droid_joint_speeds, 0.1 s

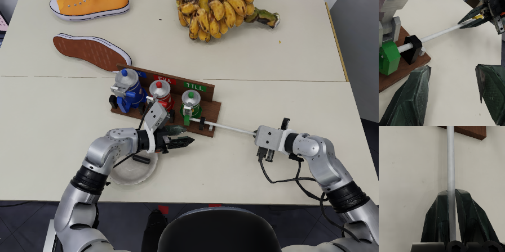R joints -22 -64 16 -13 12 20 48, 312 -170 52, 49 50 -71, 87 -28 41, 7. L joints -43 47 -24 0 -62 47 -40, 303 23 96, 20 -92 -35, -82 -35 45, 44. Camera 79 30 678, 39 -2 -92, -5 -100 0

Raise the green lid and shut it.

[-0.16, 0.05, 0.09, 0.06, 0.04, 0.13, 0.08, 1.00, 0.00, 0.00, 0.00, 0.00, 0.00, 0.00, 0.00, 0.46]
